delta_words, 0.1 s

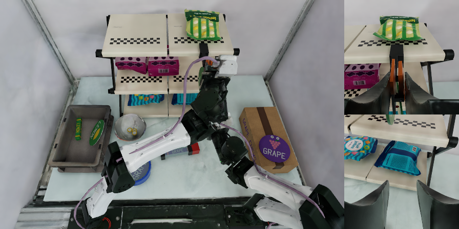R 154 696 459, -25 -8 97, 97 -7 24, 40. L 125 463 507, -1 -25 97, 100 3 2, 17. Camera 925, 1 83 56, 100 -1 0

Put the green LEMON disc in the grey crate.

R left 8 up 30 away 1 tipaway 8 cw 1 tipleft 5 open 1 L close 17
